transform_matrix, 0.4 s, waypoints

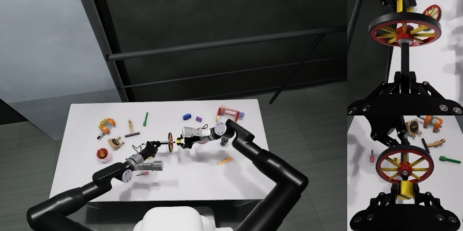R 455 -58 198, 10 76 -64, 99 -5 10, 24. L 456 60 175, 65 -62 -44, -62 -10 -78, 12. Camera 50 -2 1277, 46 -3 -89, -6 -100 0
right matrix: -0.044 0.994 0.100 0.455 0.648 -0.048 0.760 -0.058 0.760 0.098 -0.642 0.198; gripper: 0.024
left matrix: -0.438 -0.624 0.647 0.456 -0.777 -0.098 -0.621 0.060 0.451 -0.775 -0.442 0.175; gripper: 0.012

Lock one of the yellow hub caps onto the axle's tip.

right matrix: -0.056 0.993 0.099 0.455 0.627 -0.042 0.778 -0.054 0.777 0.106 -0.621 0.195; gripper: 0.008
left gripper: 0.000
